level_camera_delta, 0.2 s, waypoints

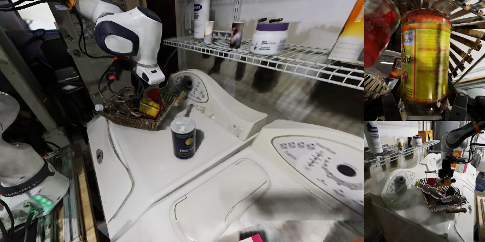R -206 320 545, -35 92 16, 2 18 -98, 71. Camera 440, -3 61 79, 100 4 0

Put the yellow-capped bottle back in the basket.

R500508509503501499460
